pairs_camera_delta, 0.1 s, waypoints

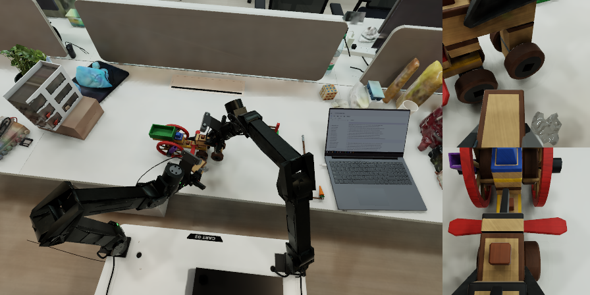R -54 -31 925, -72 26 65, 17 -83 52, 31. L -91 77 900, 49 -33 81, 82 50 -29, 31. Camera 888, 2 -52 -85

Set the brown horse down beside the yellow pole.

R: position x=-2 y=-1 z=+0 rotation rx=+0.7 ry=-0.6 rz=+0.1 grip=-31 | L: position x=+0 y=+0 z=+0 rotation rx=+0.0 ry=+0.0 rz=+0.0 grip=-31
